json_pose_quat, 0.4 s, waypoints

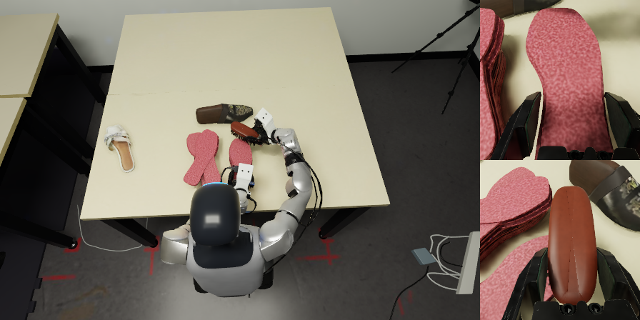R 430 -98 137, 47 71 -52, 81 -58 -7, 43. L 295 -61 78, 86 -9 -50, -18 -97 -15, 60. Camera -139 -43 1031, 46 -1 -89, -5 -100 -1
{"right": {"position": [0.430, -0.098, 0.137], "rotation": [0.250, -0.782, -0.382, -0.423], "gripper": 0.043}, "left": {"position": [0.295, -0.061, 0.078], "rotation": [0.018, -0.857, 0.117, -0.502], "gripper": 0.060}}

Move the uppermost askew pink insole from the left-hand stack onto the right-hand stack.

{"right": {"position": [0.423, -0.108, 0.137], "rotation": [0.248, -0.781, -0.391, -0.418], "gripper": 0.000}, "left": {"position": [0.298, -0.060, 0.086], "rotation": [0.015, -0.855, 0.125, -0.504], "gripper": 0.070}}
